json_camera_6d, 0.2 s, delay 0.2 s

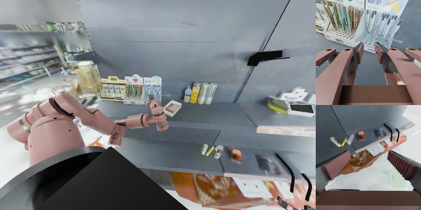R 684 516 558, 39 21 90, 83 34 -44, 81. L -55 -33 807, -16 -18 97, 97 -23 12, 27. Base. Head 34 34. Camera 529, 0 -82 -58
{"right": {"position": [0.684, 0.516, 0.558], "rotation": [0.403, -0.914, 0.044, 0.829, 0.344, -0.441], "gripper": 0.081}, "left": {"position": [-0.055, -0.033, 0.807], "rotation": [-0.199, -0.957, -0.209, 0.967, -0.227, 0.119], "gripper": 0.027}, "base": [0.000, 0.000, 0.000], "head": [0.600, 0.599]}

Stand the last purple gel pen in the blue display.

{"right": {"position": [0.684, 0.516, 0.558], "rotation": [0.403, -0.914, 0.044, 0.829, 0.344, -0.441], "gripper": 0.081}, "left": {"position": [-0.075, -0.004, 0.784], "rotation": [-0.436, -0.893, 0.108, 0.865, -0.383, 0.323], "gripper": 0.036}, "base": [0.000, 0.000, 0.000], "head": [0.598, 0.599]}
